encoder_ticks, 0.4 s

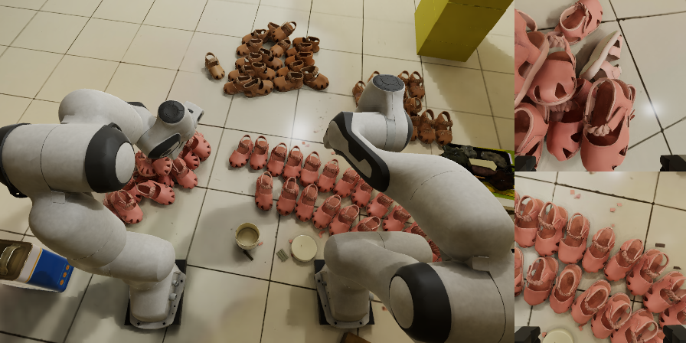R joints 1 -39 -1 -159 -1 120 44, 323 -312 322, -1 -1 -100, 3 -100 1, 78. L joints -10 0 5 -153 41 172 -61, 461 233 190, 36 6 -93, 82 -49 29, 78. Camera -182 -6 1109, 48 -1 -88, 0 -100 1
2054,1601,2042,235,2036,3409,2549,78,1939,2043,2100,302,2509,4005,1357,78

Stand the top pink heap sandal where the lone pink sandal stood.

2054,1601,2042,235,2036,3409,2549,78,1940,2074,2108,324,2521,4022,1352,78
